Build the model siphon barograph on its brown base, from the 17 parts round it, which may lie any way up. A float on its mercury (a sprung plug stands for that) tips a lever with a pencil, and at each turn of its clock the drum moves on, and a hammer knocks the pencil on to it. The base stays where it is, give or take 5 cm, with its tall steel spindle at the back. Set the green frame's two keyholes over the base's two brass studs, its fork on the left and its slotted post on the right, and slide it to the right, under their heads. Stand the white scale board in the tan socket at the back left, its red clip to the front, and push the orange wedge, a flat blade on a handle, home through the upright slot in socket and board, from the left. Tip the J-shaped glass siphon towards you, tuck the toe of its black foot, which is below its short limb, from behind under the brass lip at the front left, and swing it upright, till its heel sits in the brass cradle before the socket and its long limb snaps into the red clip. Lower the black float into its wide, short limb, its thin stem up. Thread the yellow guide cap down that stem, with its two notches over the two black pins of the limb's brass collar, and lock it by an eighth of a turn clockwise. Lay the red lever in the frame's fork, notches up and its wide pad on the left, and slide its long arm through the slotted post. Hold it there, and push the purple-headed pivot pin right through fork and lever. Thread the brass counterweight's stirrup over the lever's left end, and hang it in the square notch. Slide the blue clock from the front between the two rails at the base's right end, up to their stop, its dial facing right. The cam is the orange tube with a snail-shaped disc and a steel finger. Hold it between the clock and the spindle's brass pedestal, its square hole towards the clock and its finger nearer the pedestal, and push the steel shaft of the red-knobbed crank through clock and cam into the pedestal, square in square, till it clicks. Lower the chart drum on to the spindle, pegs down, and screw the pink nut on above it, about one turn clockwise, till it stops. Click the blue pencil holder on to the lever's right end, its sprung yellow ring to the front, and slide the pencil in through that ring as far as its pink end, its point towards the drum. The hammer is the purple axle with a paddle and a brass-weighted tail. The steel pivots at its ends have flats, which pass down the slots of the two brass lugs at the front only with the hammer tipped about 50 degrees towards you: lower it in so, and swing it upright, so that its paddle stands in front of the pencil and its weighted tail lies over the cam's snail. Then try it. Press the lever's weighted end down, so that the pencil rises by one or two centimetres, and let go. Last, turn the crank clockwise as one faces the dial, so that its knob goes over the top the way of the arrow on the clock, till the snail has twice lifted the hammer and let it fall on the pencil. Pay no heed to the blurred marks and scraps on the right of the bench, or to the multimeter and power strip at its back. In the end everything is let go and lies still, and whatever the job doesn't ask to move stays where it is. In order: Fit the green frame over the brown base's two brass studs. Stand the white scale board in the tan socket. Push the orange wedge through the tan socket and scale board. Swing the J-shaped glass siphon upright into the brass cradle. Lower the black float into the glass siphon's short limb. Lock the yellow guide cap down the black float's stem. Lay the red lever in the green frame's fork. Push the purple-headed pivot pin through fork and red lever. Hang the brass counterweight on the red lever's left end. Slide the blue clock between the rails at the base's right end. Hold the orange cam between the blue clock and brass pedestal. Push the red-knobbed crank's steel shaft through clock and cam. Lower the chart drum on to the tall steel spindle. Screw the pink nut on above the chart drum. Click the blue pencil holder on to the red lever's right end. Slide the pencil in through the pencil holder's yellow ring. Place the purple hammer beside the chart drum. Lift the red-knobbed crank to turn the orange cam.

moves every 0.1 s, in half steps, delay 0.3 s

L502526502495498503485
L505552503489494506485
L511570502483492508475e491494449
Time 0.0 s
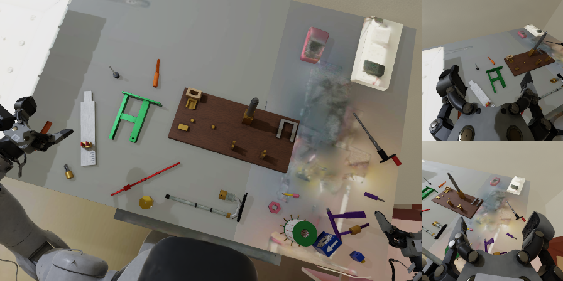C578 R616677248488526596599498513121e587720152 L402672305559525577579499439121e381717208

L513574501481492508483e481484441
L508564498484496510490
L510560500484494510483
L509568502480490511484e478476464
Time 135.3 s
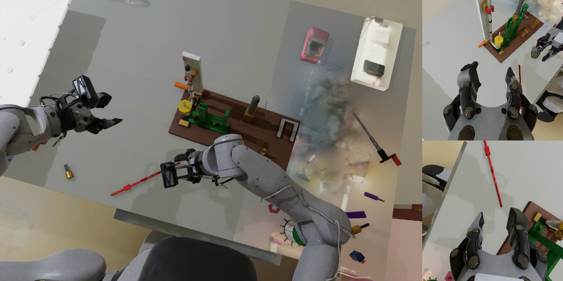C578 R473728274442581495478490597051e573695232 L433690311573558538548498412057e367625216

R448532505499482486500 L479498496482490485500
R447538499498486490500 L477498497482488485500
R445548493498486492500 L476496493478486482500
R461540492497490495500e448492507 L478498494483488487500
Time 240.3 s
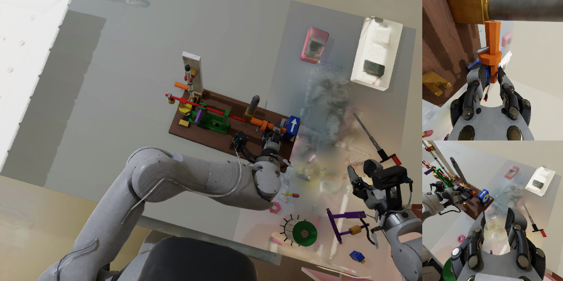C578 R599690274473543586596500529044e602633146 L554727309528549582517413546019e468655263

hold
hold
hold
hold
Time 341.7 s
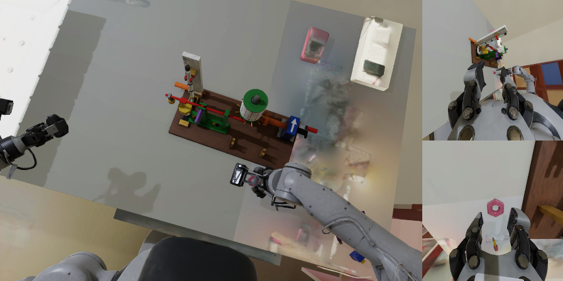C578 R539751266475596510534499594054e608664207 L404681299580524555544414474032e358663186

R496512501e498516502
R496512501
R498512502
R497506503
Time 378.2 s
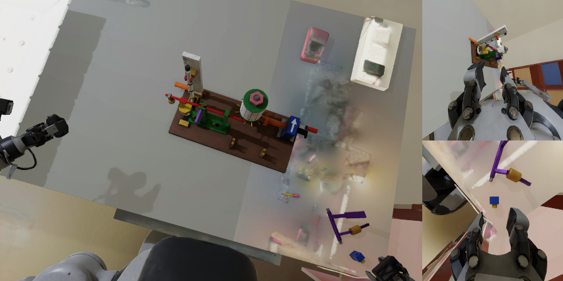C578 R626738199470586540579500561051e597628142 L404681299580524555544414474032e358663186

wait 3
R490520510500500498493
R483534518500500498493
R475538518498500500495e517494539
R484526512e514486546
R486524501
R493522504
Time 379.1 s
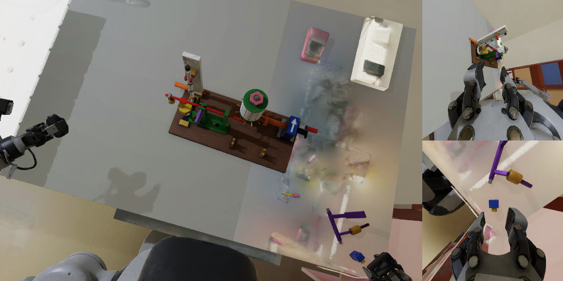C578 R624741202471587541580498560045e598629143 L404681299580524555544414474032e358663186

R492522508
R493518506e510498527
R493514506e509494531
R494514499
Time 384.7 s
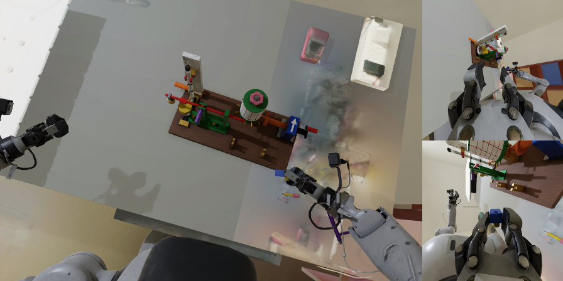C578 R556714272426533559544590505026e604630188 L404681299580524555544414474032e358663186

R466492548496510521490e522554507
R468486550499512523490
R465490557497514523490
R462494551496510519490
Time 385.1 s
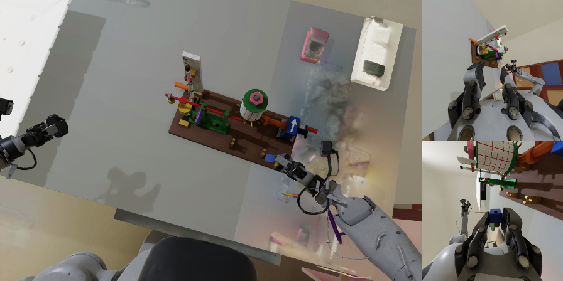C578 R549712283427522564529596501026e608639191 L404681299580524555544414474032e358663186

R464496549498508517490e499538535
R468496550499508516490e501542531
R475496544499510516490
R479500535498508511490
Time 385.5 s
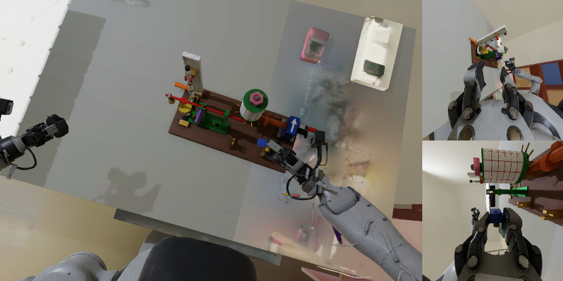C578 R542709294430513571515599497026e608645197 L404681299580524555544414474032e358663186

R485500518
R491502516501500504490e501520506
R496504521e502524508
R498504521
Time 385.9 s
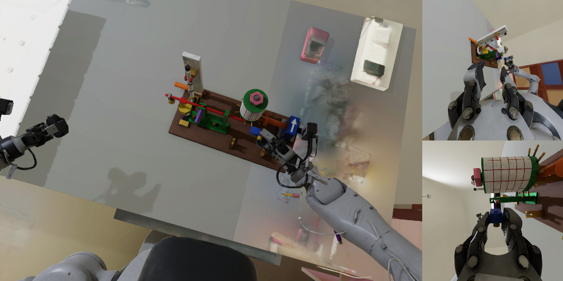C578 R537709301434507574505600495026e607651203 L404681299580524555544414474032e358663186

R498504517498502502490
R497504513
R497504513
R499502513e502516502
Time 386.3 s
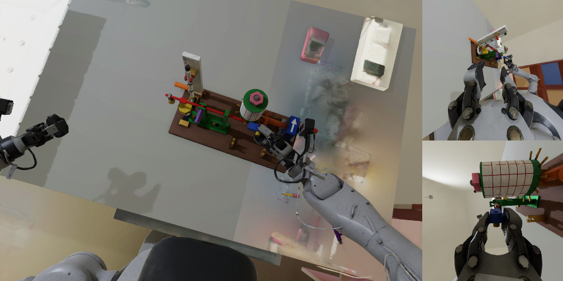C578 R536710305434506575504600495026e607654205 L404681299580524555544414474032e358663186

R496500511e502518502
R501500512
R502502508
hold
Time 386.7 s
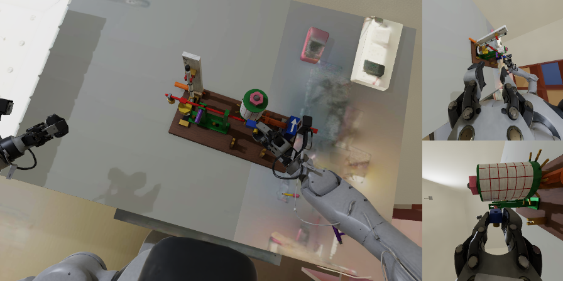C578 R535711307434506575503600494026e606655207 L404681299580524555544414474032e358663186

hold
hold
hold
hold
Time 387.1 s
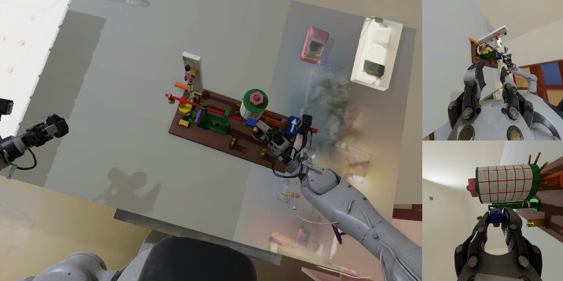C578 R535711308434506575503600495026e606656207 L404681299580524555544414474032e358663186

hold
R500500500503502503490
R502502498505502505490
R496506499
R492504502
R492500502
R494500501e505512495
R494502501e505514495
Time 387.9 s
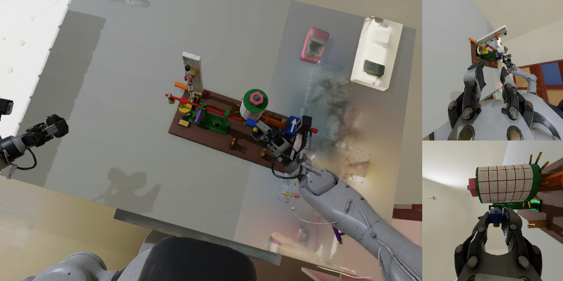C578 R535711308435503576501600497026e606658208 L404681299580524555544414474032e358663186

R496500501
R494502499
R494500499
R492500500
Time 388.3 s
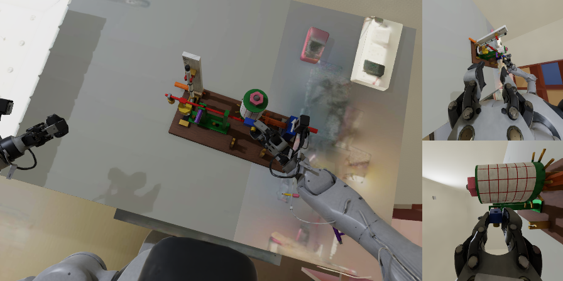C578 R534711309435503576501600497026e606659208 L404681299580524555544414474032e358663186

R492500500
R490500502
R494500501e503508497
Re505508495
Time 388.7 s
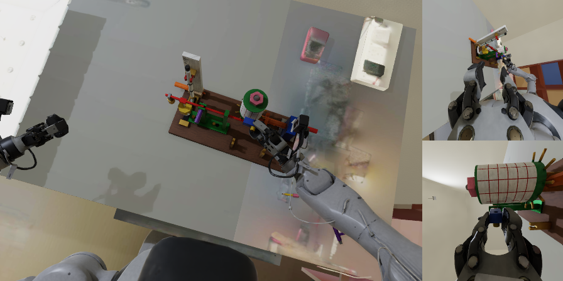C578 R533711309435503576501600497026e606659208 L404681299580524555544414474032e358663186

hold
hold
hold
hold
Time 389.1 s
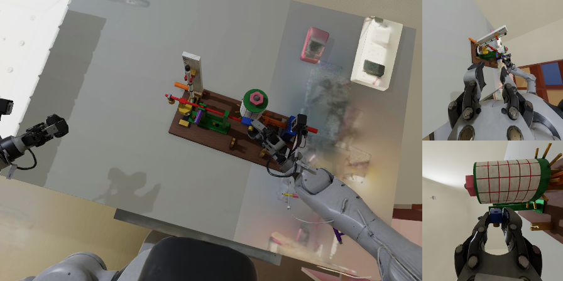C578 R532711309434503575501600497026e606660209 L404681299580524555544414474032e358663186

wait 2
R492500502
R487500505
R486500503
R486500503
R486500503
R486500503
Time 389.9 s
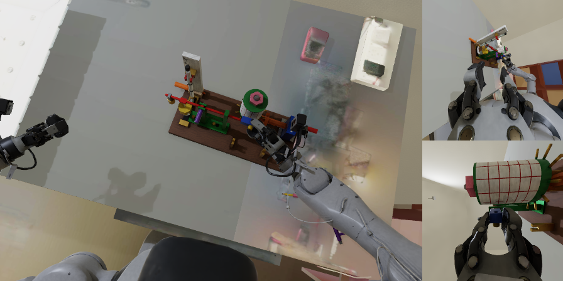C578 R531711310435503576501600497026e606660209 L404681299580524555544414474032e358663186

R486498503
R488498501
R488498501
R486498501
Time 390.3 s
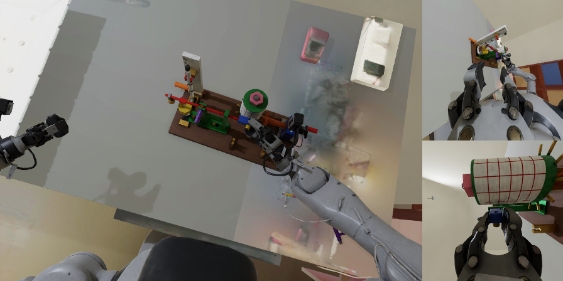C578 R529711311435503576501600497026e605661210 L404681299580524555544414474032e358663186

R487498499e502508498
R491498498e503508495
R495498497
R495498497
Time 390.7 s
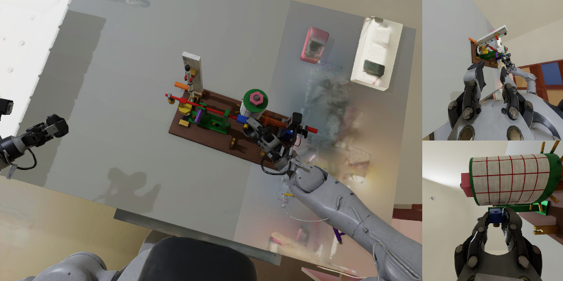C578 R528711311435503576501600497026e605661211 L404681299580524555544414474032e358663186

R493498497
R493498497
R495498497
R495498497
R496498499
R496498499
R496498499
R496498499
R496498499
R496498499500498500514
R496498499500498500510
R496498499500500500508
hold
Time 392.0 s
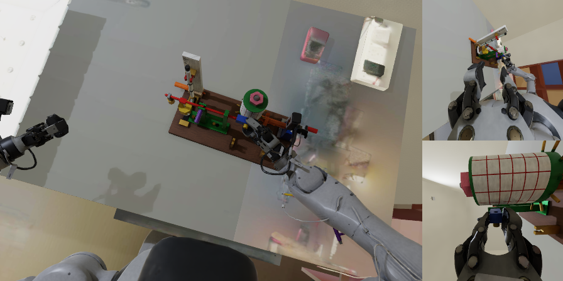C578 R528711311435503576501600497026e605662211 L404681299580524555544414474032e358663186

hold
R504502501
R504502501
R502502502
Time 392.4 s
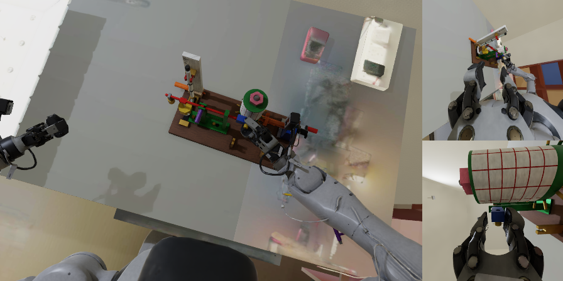C578 R526711311434503575501600497034e605662211 L404681299580524555544414474032e358663186

R504502501
R504502501
R502502502
R502502502
R504502501
R504502501
R504502501
R504502501
R504502501
R502502502
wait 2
R517500484
R532500468
R540500459499498496515
R542500456501494494515
R537502461505486487510
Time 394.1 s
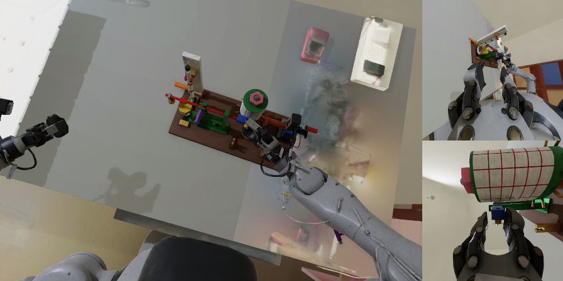C578 R528711309434503575501600497034e606661209 L404681299580524555544414474032e358663186

R534510466507480478500e516500462
R533512472507476474500e512500469
R534508476507478476500
R530506479509478474500
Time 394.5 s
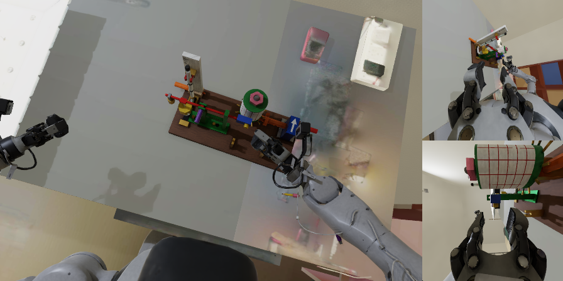C578 R534712300428508569510600499049e610660200 L404681299580524555544414474032e358663186

R528510478509476474500
R528510480507476474500
R526512480507476474500
R524510480509476474500
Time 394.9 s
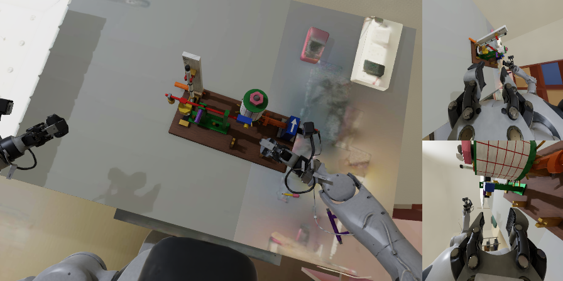C578 R539715293419519555528596507049e612658196 L404681299580524555544414474032e358663186

R522510479507474474500
R520510479507474474500
R520510481509474474500e498496502
R520510479507474474500e500498500
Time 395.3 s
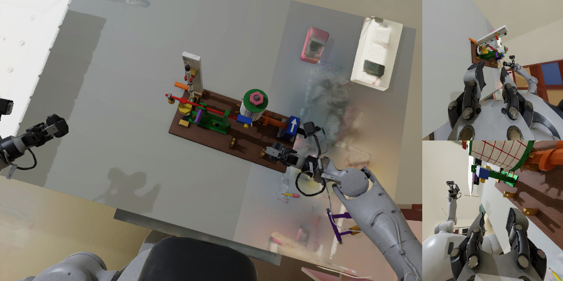C578 R544717288415533541543588519049e611656196 L404681299580524555544414474032e358663186

R520508481507476476500
R520510481509476476500
R519508482509474474500
R519508482507474474500
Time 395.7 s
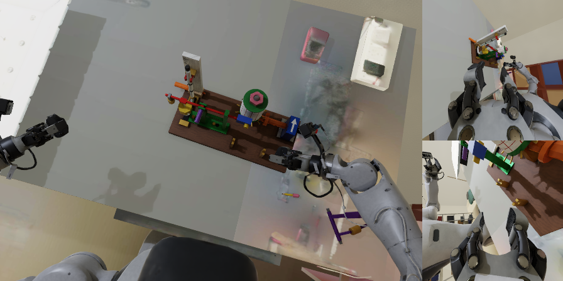C578 R548720283416548526554578532049e611654197 L404681299580524555544414474032e358663186

R519508482507474474500
R518510480507474474500
R518510480507474474500
R518510480507474474500e500496500
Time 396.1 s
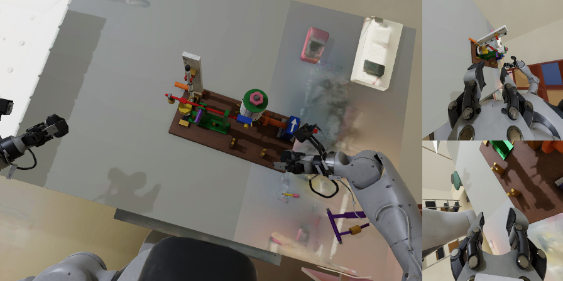C578 R552723279423562514560565547049e610651198 L404681299580524555544414474032e358663186

R516510478507474474500e502500498
R514508479507474476500
R515510476507474476500
R516508478507474476500
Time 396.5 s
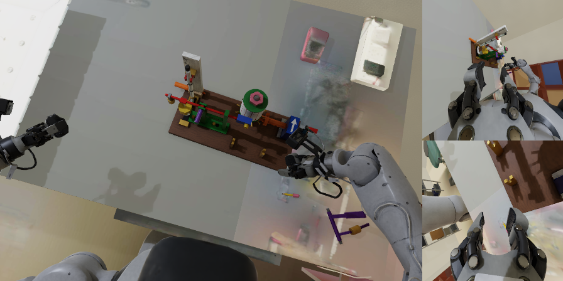C578 R557725274435576503561550561049e609648199 L404681299580524555544414474032e358663186

R516510478507474474500
R518510478507472474500
R517510476507472474500e505504493
R517512474507474474500e506508490
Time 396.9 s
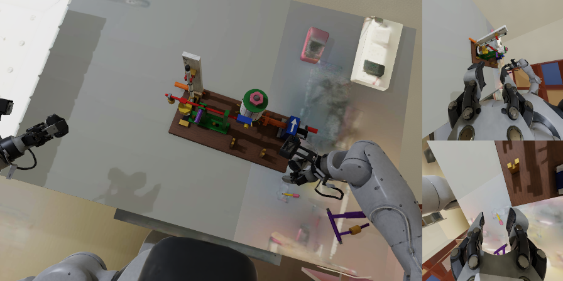C578 R561728270450586497557535574049e608647199 L404681299580524555544414474032e358663186

R513512475507474476500
R519514473505474476500
R519510475505474476500
R521512473507474474500
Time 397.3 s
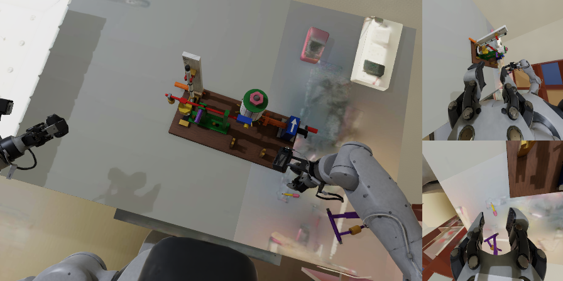C578 R565731265469595493546521586049e609646197 L404681299580524555544414474032e358663186

R520514471507472474500
R520516471505474476500
R519516473504478479500
R514512479503484485500
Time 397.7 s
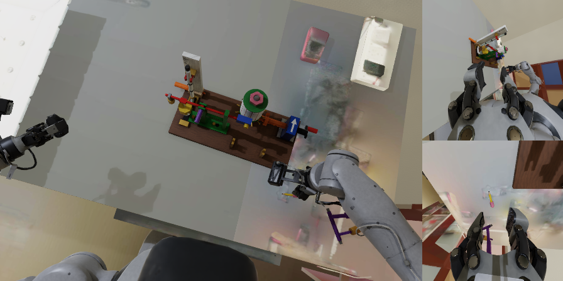C578 R570733260489599494532509594049e609646196 L404681299580524555544414474032e358663186

R507514486502490491500
R506516490501494496500
R504518491499496496500
R503516493
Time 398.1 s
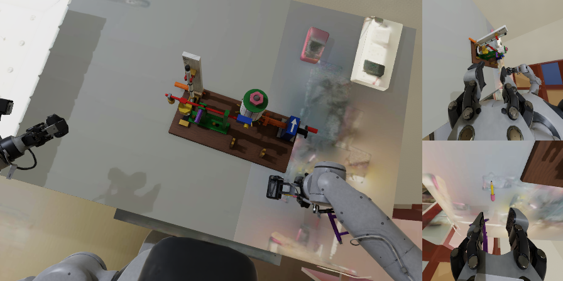C578 R573736256503600497519502598049e610646194 L404681299580524555544414474032e358663186

R503514493500496498500
R503512493501496496500
R501512494
R503512493500496498500
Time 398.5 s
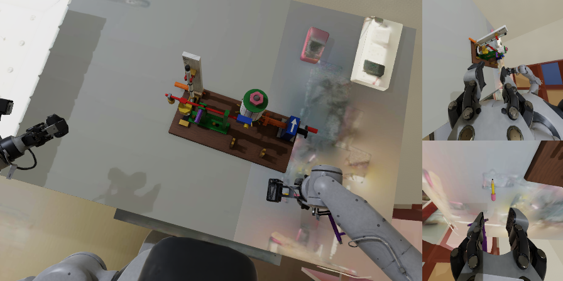C578 R575739255506600498516501599049e610647194 L404681299580524555544414474032e358663186

R501508496
R499504496
hold
hold
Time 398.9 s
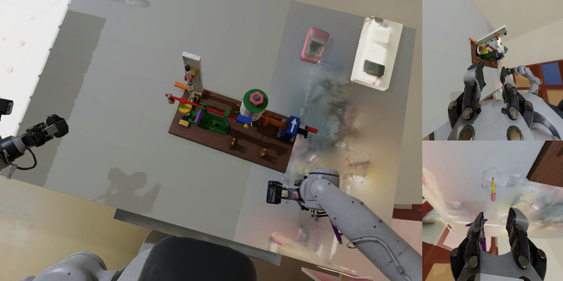C578 R575741254509600499514500599049e610648194 L404681299580524555544414474032e358663186

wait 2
R499526496500500500480
R499544496500500500480
R498546492498500500487
R501530496
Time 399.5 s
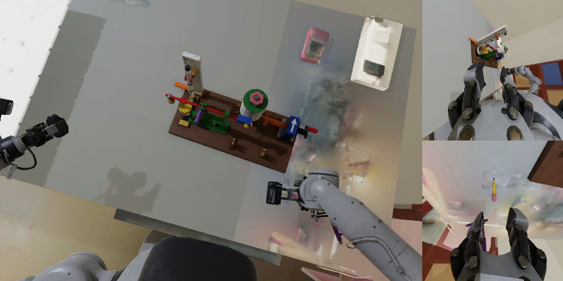C578 R575742254509600499514500599046e610649194 L404681299580524555544414474032e358663186

R502524498
R502522500
R502522498
R502518500
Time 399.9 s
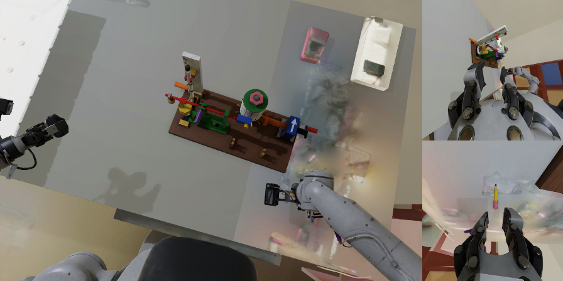C578 R575749253509600499513500599030e611652196 L404681299580524555544414474032e358663186

R502514500
R502512500
R502512500
R502512502
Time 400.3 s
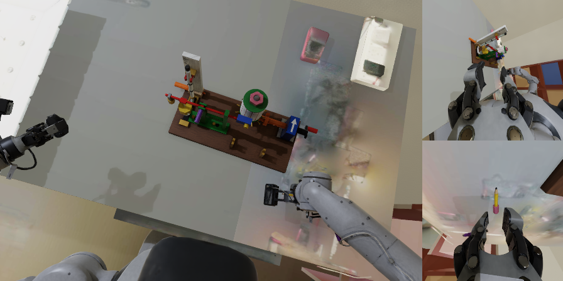C578 R575753253509600499513500599030e611653197 L404681299580524555544414474032e358663186

R502512502
R502508500
R500504500500500498470
R500500502500500500470
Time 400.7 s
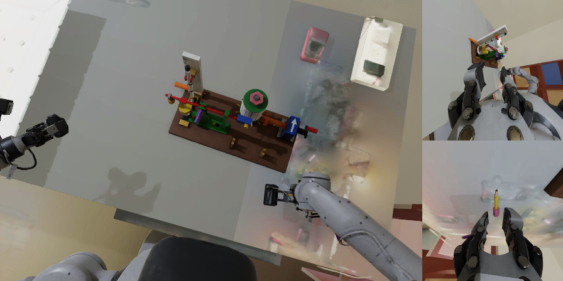C578 R575755253508600499513500599030e611654197 L404681299580524555544414474032e358663186

R500500502500500500482
R502500502500502500489
R500500502500502500489
R500500500500500500489
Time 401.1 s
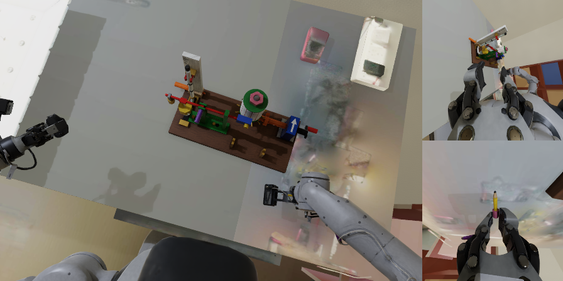C578 R575756253509600498513500599012e610654198 L404681299580524555544414474032e358663186

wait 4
R500472502500502500490
R498446502
R481440516502518502490
R464446524503532503490
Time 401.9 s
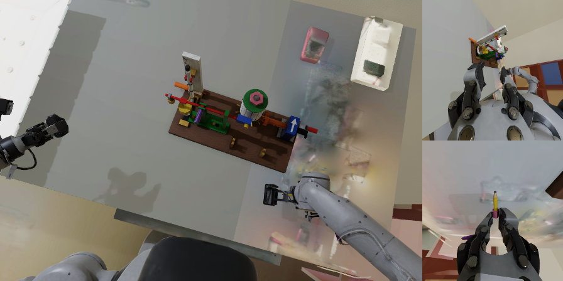C578 R576755253509600498514501599012e610654198 L404681299580524555544414474032e358663186

R457454530501534504490
R458460532501534504490
R459466529501534504490
R461468529501534504490
